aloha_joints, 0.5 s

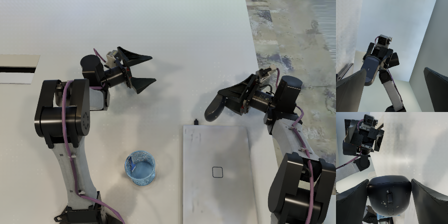R joints 12 145 110 8 -67 55, 513 55 108, 14 97 -18, 15 -20 -97, 63. L joints 30 124 60 59 63 -102, 474 309 145, 84 -54 -4, 19 22 96, 86. Camera 41 16 807, 42 22 -88, 46 -89 0
[0.517, 2.160, 1.048, 1.024, 1.091, -1.782, 0.99, 0.217, 2.538, 1.915, 0.144, -1.176, 0.952, 0.72]

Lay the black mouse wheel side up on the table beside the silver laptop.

[0.572, 2.165, 1.101, 0.981, 1.076, -1.778, 1.00, 0.235, 2.457, 2.250, -0.719, -1.054, -0.214, 0.25]
